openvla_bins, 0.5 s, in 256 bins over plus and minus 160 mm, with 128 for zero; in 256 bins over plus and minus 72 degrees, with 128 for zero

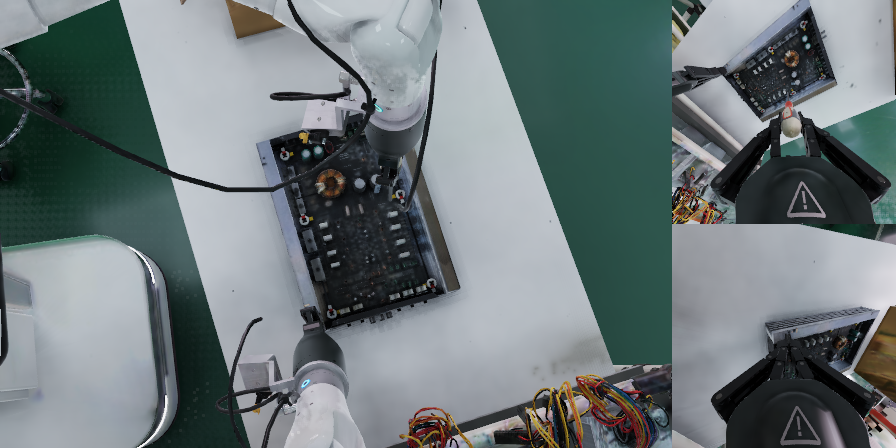R -32 148 1282, -5 -25 97, -26 -93 -26, 0. L 79 -80 1135, 6 23 97, 22 -95 21, 28. Camera 1354, 0 -17 -99

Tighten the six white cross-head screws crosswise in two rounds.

128 128 128 128 128 128 0 110 155 121 120 102 42 0
